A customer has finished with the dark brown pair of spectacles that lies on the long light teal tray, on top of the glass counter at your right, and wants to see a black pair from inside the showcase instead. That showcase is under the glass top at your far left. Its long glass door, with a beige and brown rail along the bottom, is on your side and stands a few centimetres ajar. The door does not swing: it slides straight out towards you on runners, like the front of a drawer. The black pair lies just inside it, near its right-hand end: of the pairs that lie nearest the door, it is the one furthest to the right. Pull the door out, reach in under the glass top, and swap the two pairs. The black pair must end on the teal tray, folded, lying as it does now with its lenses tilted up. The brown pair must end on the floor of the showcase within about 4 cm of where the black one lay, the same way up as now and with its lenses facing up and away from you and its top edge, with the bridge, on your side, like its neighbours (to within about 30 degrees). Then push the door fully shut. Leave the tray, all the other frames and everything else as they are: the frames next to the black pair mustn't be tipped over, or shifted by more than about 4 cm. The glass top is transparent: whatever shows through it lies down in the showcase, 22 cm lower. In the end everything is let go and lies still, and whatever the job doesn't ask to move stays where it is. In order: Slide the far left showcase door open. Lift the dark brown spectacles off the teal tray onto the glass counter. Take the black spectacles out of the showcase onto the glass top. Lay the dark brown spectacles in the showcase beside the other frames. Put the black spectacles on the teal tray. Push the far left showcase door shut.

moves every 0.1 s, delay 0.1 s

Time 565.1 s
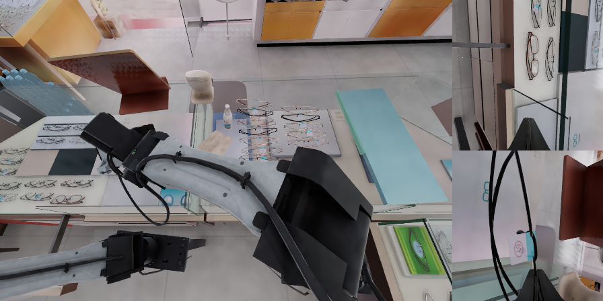C564 R442611310461570561484430570002 L332626238474583549498449586000

R531497499501506501500 L498505471494502503500
R533500500500506501500 L496504470493503503500
R536503499500507500500 L495505465492503504500
R545504498500508500500 L494506457491502504500
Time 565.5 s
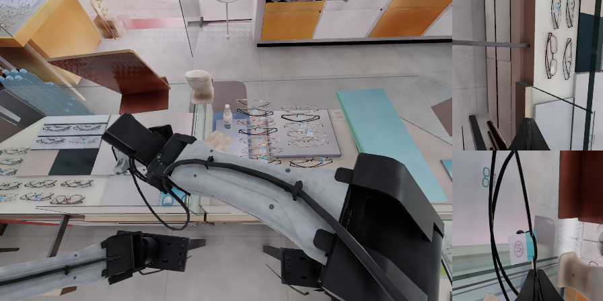C564 R454609309463569562487430570002 L334626227472585544498454589000

R534500500501507501500 L496509465493502502500
R534499500501507500500 L496512467493502502500
R538501499500508500500 L496514468493502502500
R545503498500508500500 L496516463493502502500
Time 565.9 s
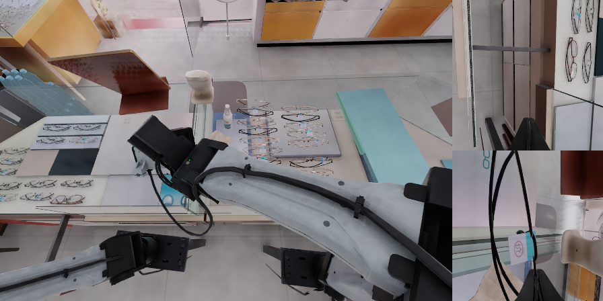C564 R466608307466569564490430571002 L334627216469588537498460592000

R535502500500507500500 L495514468494502502500
R534501500500507500500 L494521476496502502500
R537504499500507500500 L492528482497503502500
R545505497500508499500 L493536484499503502500
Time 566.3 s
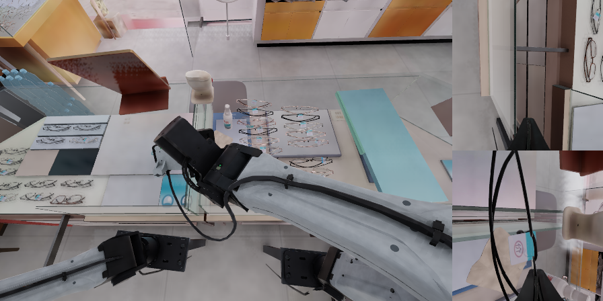C564 R478607306469569566494430571002 L334630207467589533498465594000

R534503499500507500500 L497533488
R533503499500506500500 L499538494502502499500
R538505498499507499500 L500544499503502499500
R545506497499507498500 L501553503505502498500
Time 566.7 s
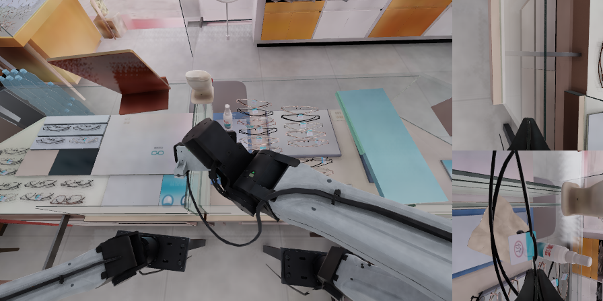C564 R490607305472568568500429570002 L333637202465588531499467594000

R533505497499505498500 L504546505505502497500
R533507498499504498500 L503538512507502498500
R536510499498504498500 L500530518507502499500
R543511499498504497500 L499531524508502499500
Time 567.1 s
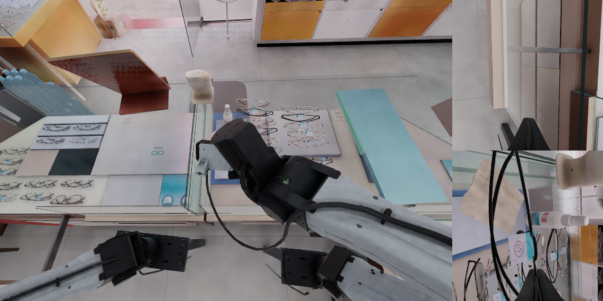C564 R503606305477566571506428569002 L333648203467588533499464593000

R531509499497502498500 L500528523508502498500
R530510499497501497500 L500523533510503497500
R533511501497501498500 L498517543511503497500
R540512501497502497500 L497515551512504497500
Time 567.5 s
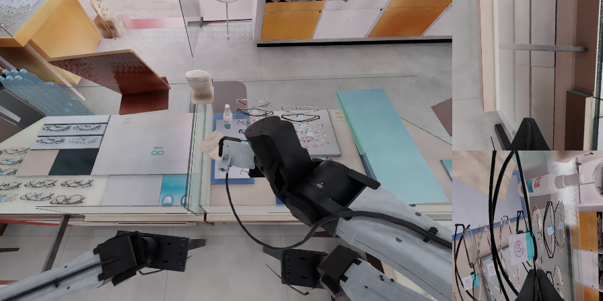C564 R516606306482566573511428568002 L334653206468587537499460592000

R529511500497500498500 L498514548512504497500
R527512500496500498500 L499512558514505496500
R531513501495500498500 L499512566516506496500
R537512502496501498500 L499511571517506496500
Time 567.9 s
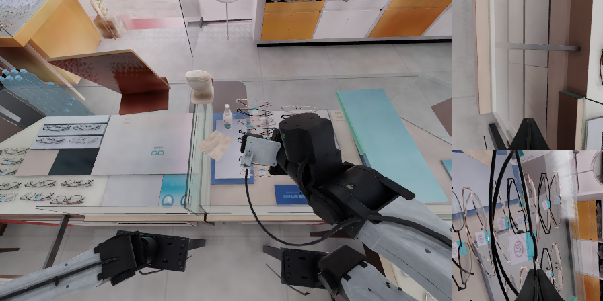C564 R528606307486566574514427567002 L333655212470587540498458591000

R526511500496499498500 L499509564517505497500
R525512499496498499500 L500508565517505497500
R529512500496499499500 L500507565518505496500
R536513501496500499500 L500507565517504496500
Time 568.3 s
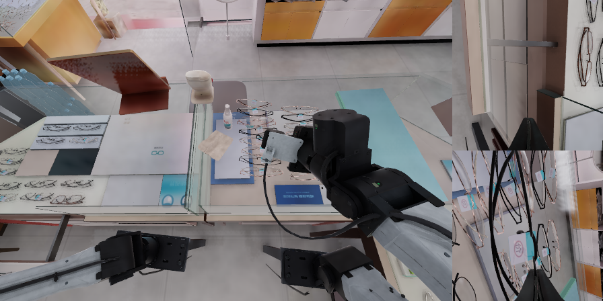C564 R541606309491566575518427566002 L333656225473584547499450587000

R524511500496498499500 L500507557516504497500
R524511500496498500500 L501507560517504496500
R528511501496498500500 L501507563517505496500
R535512503497500500500 L501507566518505496500
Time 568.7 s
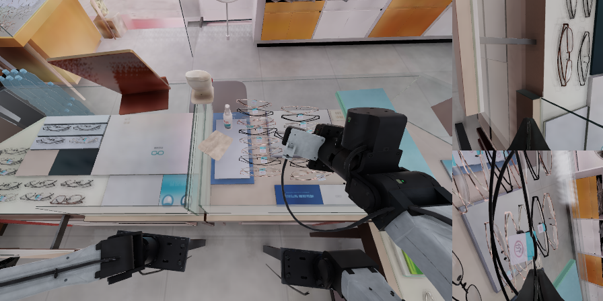C564 R553607310495566575521428566002 L332656236476581553498445583000

R523512502496498501500 L502507559517505496500
R522512503496497501500 L504507559517505495500
R527510505497498501500 L505507559516505496500
R534508507498500501500 L505507559515504496500
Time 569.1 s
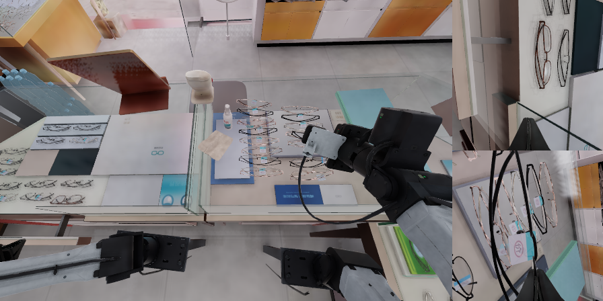C564 R565609310499568574524429566002 L331657247478577560499438579000

R524503508 L506507552514504495500
R525499510500498501500 L507507549513504495500
R530495513501498501500 L507507546512504496500
R538496514502500501500 L508507544510504496500
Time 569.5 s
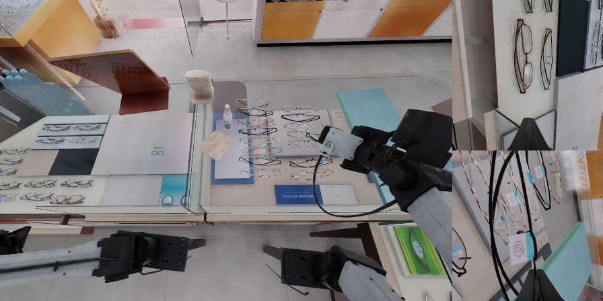C564 R576612310501570572527431567002 L330657257479573565499434575000

R527497512 L508507539509504496500
R527498511501498501500 L509506538508504496500
R532497512501499501500 L508506538508504496500
R540498513501501501500 L509506539507504496500
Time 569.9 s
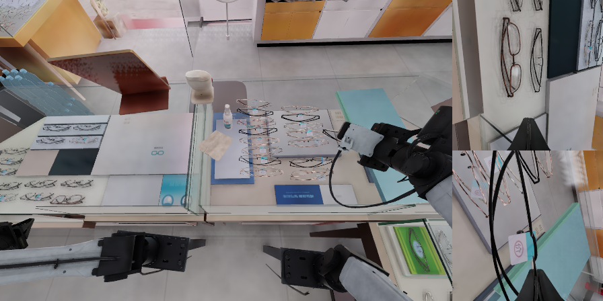C564 R588612312504569572530430565002 L330657263479572566499432573000

R529498512 L509506536507504497500
R529500512501499501500 L509506536506504497500
R534500513502500501500 L509505536506504497500
R542502513501501500500 L509505537506504497500
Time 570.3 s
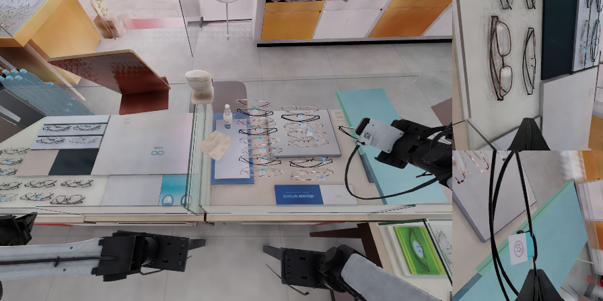C564 R599612314507569572533430564002 L330657268479571567498431572000

R530501511 L509505533505504497500
R529507511501499501500 L510503535505505497500
R532512511 L511502537506507498500
R537518511501499502500 L511501539507507498500
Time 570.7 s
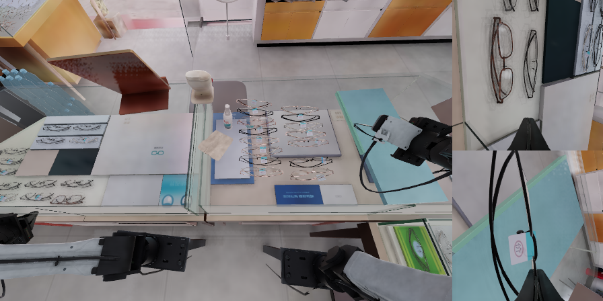C564 R611613315510569572535430562002 L329658268478572565495432573000

R535522510 L512500539508508498500
R530521511501497501500 L512499539508508498500
R525520510501497501500 L512499539508509499500
R521518509501497501500 L512499539508509499500
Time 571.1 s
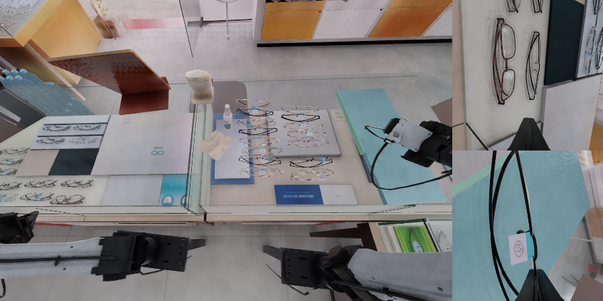C564 R622620317511569572536430562002 L329659268477573564493433574000

R513511508501497501500 L513498539509510499500
R510511508501497501500 L513498539509510499500
R509512508502497501500 L513498539509510499500
R510515507501498502500 L513498539509509499500
